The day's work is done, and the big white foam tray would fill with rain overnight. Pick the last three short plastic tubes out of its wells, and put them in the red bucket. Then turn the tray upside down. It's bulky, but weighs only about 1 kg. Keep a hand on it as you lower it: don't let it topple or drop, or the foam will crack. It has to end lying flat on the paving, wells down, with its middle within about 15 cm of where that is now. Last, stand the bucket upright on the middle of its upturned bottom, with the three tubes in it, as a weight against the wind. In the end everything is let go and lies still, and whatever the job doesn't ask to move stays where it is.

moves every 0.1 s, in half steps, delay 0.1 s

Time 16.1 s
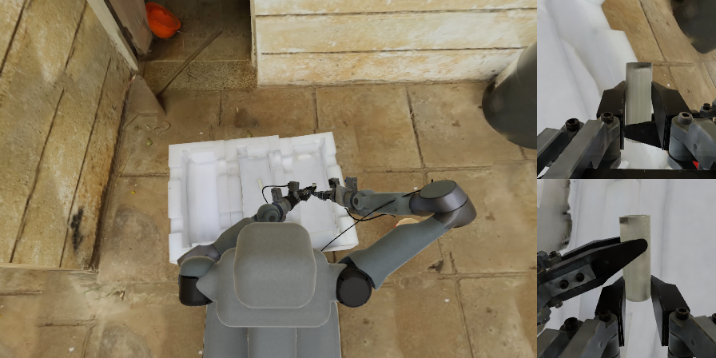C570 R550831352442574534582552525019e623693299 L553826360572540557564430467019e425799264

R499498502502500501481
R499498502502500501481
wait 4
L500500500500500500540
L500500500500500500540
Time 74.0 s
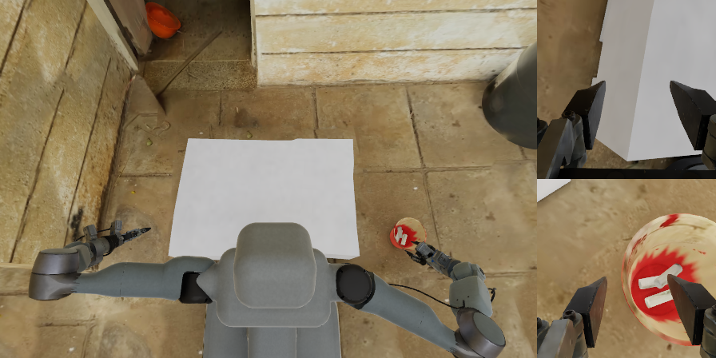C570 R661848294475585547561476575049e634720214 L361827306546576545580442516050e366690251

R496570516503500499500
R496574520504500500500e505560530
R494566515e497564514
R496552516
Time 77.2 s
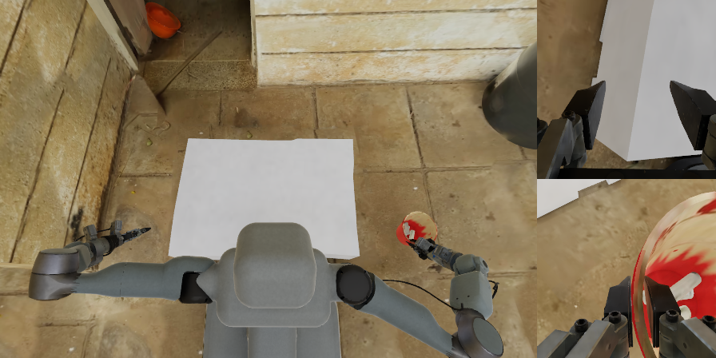C570 R657831299469585543549476584011e631719208 L361827306546576545580442516050e366690251

R452386522504482501490
R438396525504482500490e476498462
R411420529503482499490e478508468
R396438538504482500490
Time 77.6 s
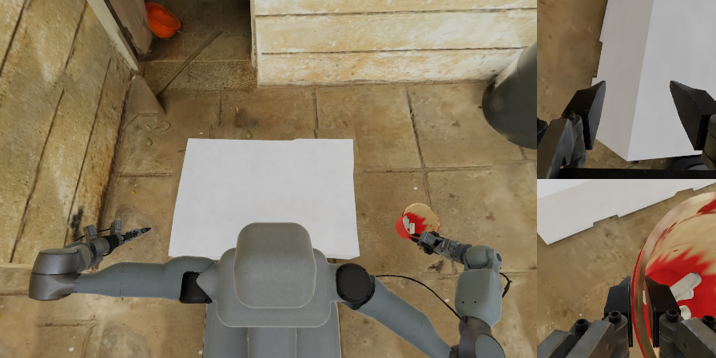C570 R646812302464585539540476588011e627716202 L361827306546576545580442516050e366690251

R377462539504480501490
R374480536502480501490
R367490535500480500490
R367492537502480501490e511512515
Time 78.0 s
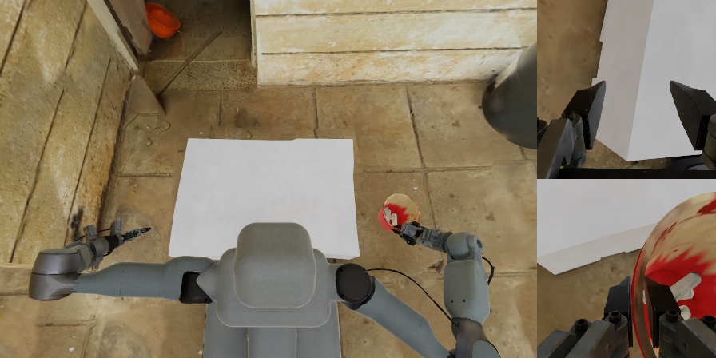C570 R622807309460584535529476592011e627717201 L361827306546576545580442516050e366690251

R365494536502480501490e514514523
R366496535501480503490
R363496536501478503490
R368498533502480501490
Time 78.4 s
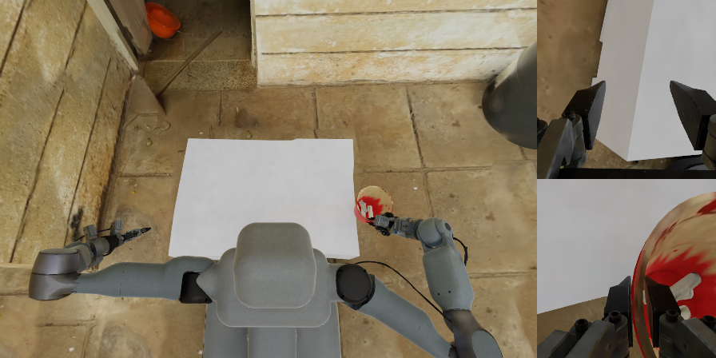C570 R594807318455584529516476596011e632718210 L361827306546576545580442516050e366690251

R367496531502480501490
R366496528502480501490
R367496531501480503490
R368496529501480503490
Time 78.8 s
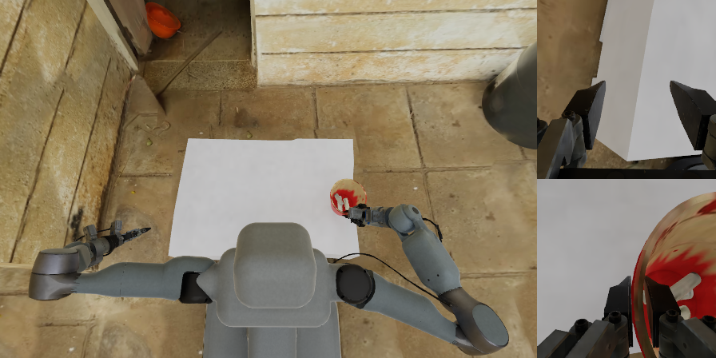C570 R568807325451584524504475597011e638717229 L361827306546576545580442516050e366690251

R370498530500480500490
R369496527500480500490
R370496528501480503490
R373498527501482503490
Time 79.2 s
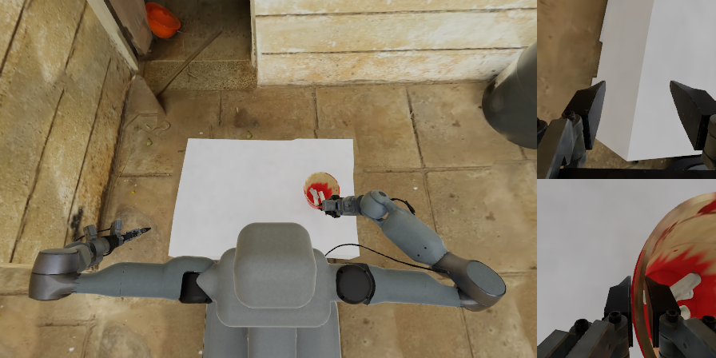C570 R545806331449584518493475597011e641715254 L361827306546576545580442516050e366690251

R377500528500482500490
R378500531500482500490
R381502534502482501490
R388506533502482501490e430482642
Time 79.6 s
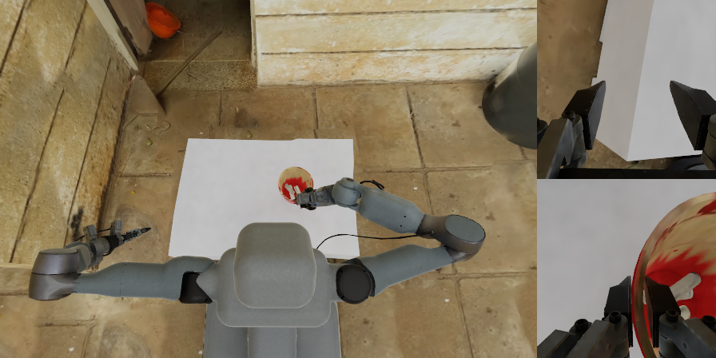C570 R517807337446584510479475595011e632712288 L361827306546576545580442516050e366690251

R400514529500484500490e427486624
R415522530501484498490
R435530523501486498490
R448532518502488501490
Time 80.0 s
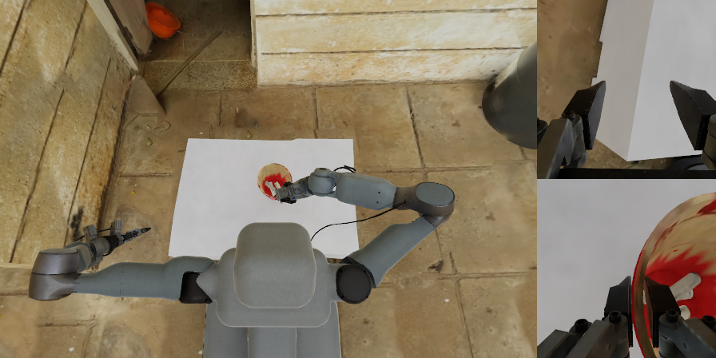C570 R501811341446584504469476592011e621712307 L361827306546576545580442516050e366690251

R469532513502492501490
R479530509
R491524505
R496520499
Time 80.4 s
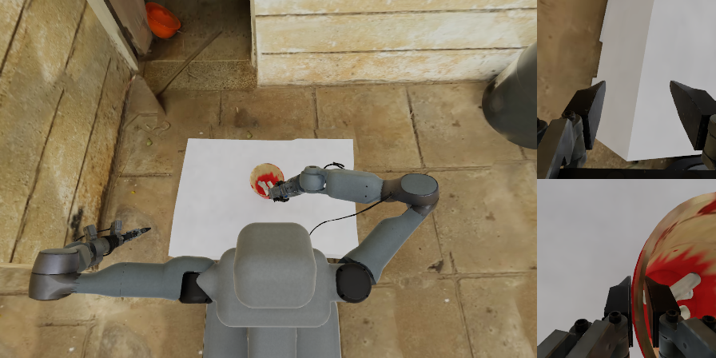C570 R497817343446584503466475591011e615714313 L361827306546576545580442516050e366690251

R497514501
R496508499e493492508
R497502501e493490506
R498500499
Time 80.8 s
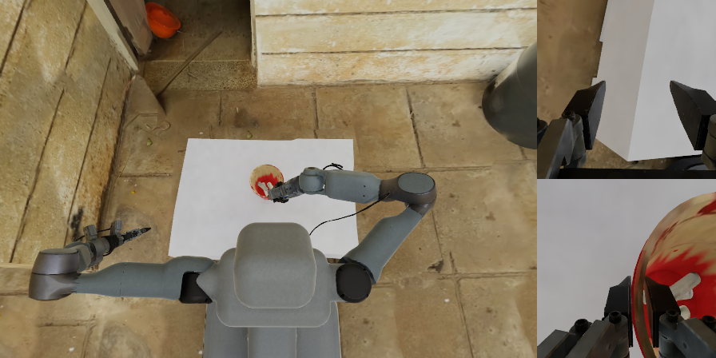C570 R497819343446584503466475591011e614715314 L361827306546576545580442516050e366690251

hold
hold
R498504499
R498506499
R498508499
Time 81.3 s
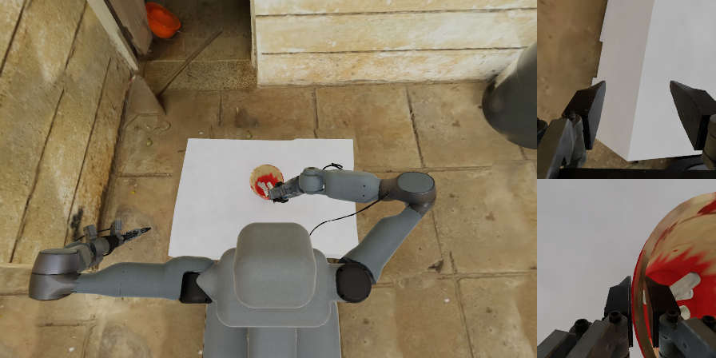C570 R497819343446584504467475591011e614714314 L361827306546576545580442516050e366690251

R500500500
R500500500
hold
hold
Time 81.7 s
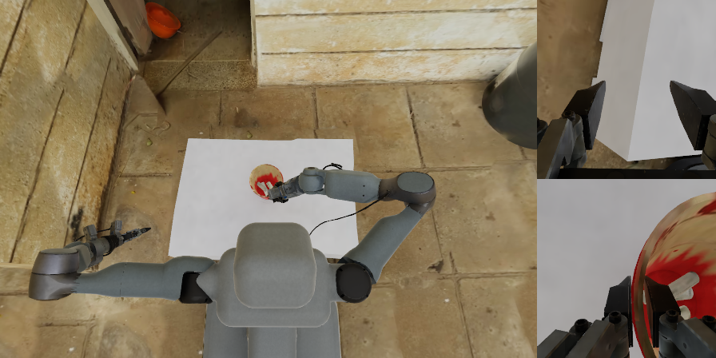C570 R497819344446584503466475591011e614714315 L361827306546576545580442516050e366690251

hold
R500502500500500500540
R500500500500500500540
R501500498500500500533
R501500498500500500514
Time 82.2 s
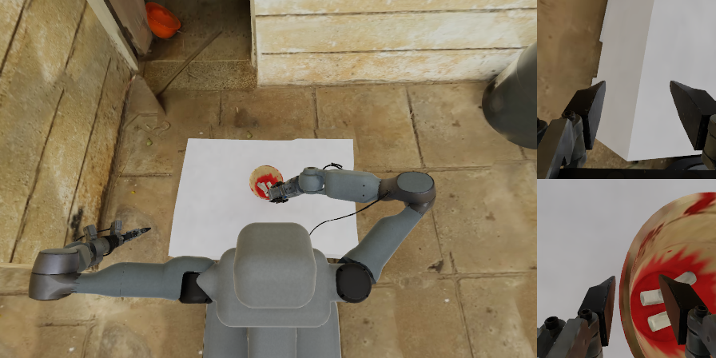C570 R497819344446584504466475591047e614714315 L361827306546576545580442516050e366690251

hold
hold
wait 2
R505492498
R512482498
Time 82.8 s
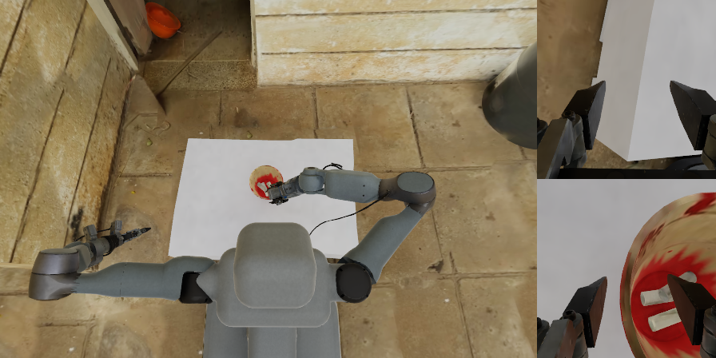C570 R497818344446584504467474591049e615713313 L361827306546576545580442516050e366690251

R527464498
R538450496
R562444497
R582446494
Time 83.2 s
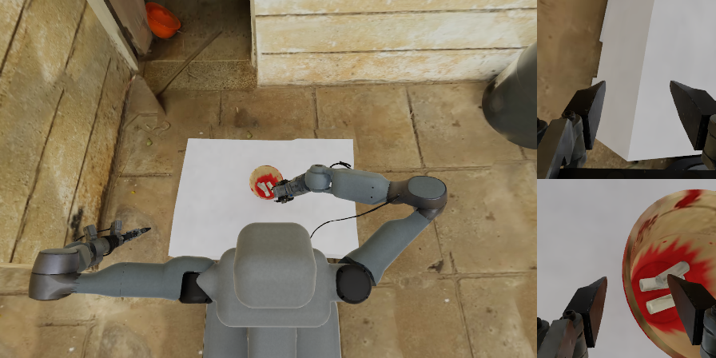C570 R505810343446584503466475591049e622710305 L361827306546576545580442516050e366690251

R608464498
R623476500
R618488500
R608492504
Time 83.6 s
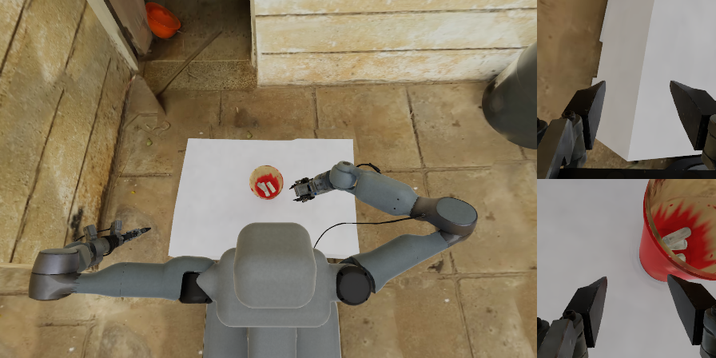C570 R529804343446584503466474590049e633707287 L361827306546576545580442516050e366690251

R578496503
R552498504
R523498501
R510500502
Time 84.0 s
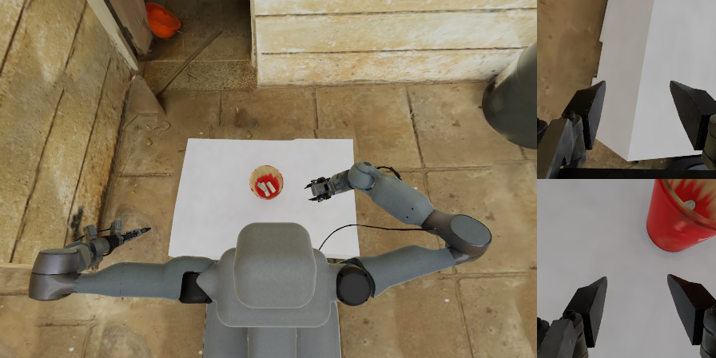C570 R540803343446584504467474591049e637708277 L361827306546576545580442516050e366690251

hold
hold
hold
hold
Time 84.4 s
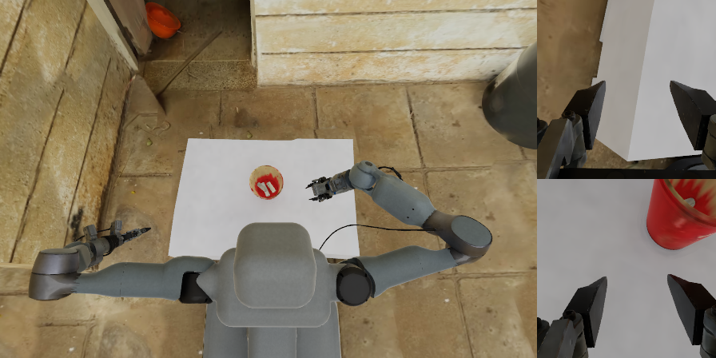C570 R540803343446584504467474591049e638708276 L361827306546576545580442516050e366690251

hold
hold
hold
hold
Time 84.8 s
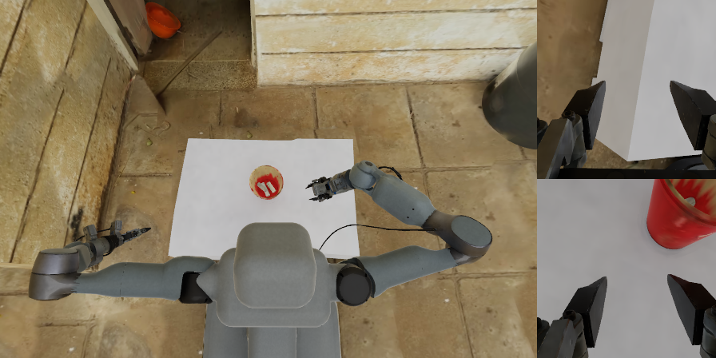C570 R540803343446584504466475591049e638708276 L361827306546576545580442516050e366690251

hold
hold
hold
hold
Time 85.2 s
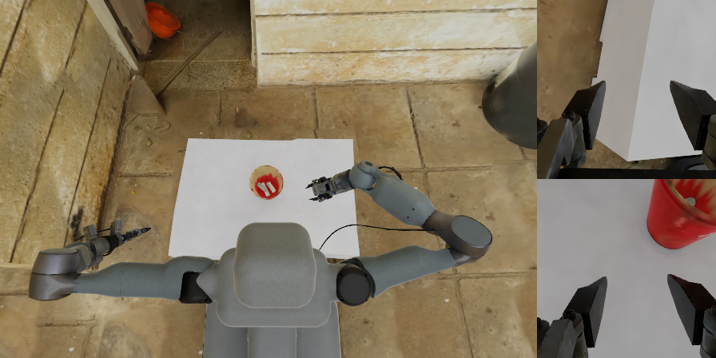C570 R540803343446584504466475591049e638708276 L361827306546576545580442516050e366690251

done
